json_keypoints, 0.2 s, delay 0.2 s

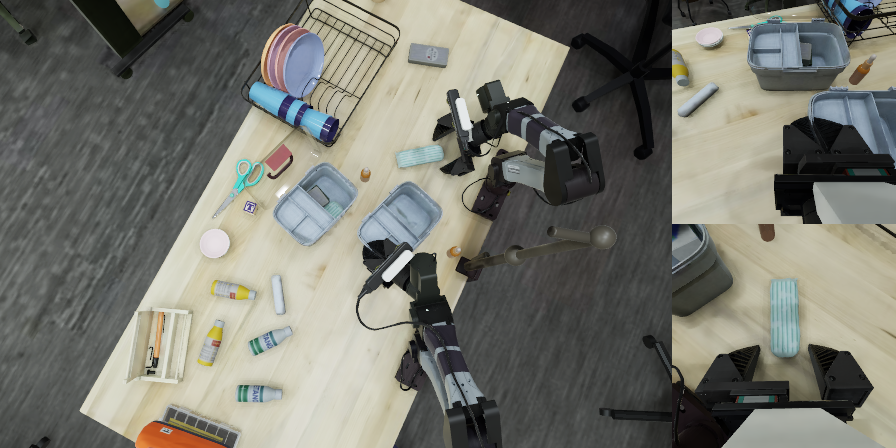R 181 -260 18, 52 41 -75, 61 -79 -1, 83. L 241 81 92, 82 -27 -51, -32 -95 -1, 4. Camera 239 257 1244, 9 -16 -98, -90 -45 -1
{"right": {"points": [118.5, -309.5, 108.5, 149.1, -219.3, 19.1, 212.1, -300.8, 17.8]}, "left": {"points": [143.3, 112.6, 153.3, 237.7, 69.2, 91.9, 245.3, 92.2, 92.2]}}

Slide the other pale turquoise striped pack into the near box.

{"right": {"points": [119.7, -310.7, 108.6, 151.4, -221.8, 18.4, 214.2, -303.2, 18.8]}, "left": {"points": [143.2, 112.5, 153.2, 238.3, 71.3, 91.9, 244.6, 90.3, 92.1]}}
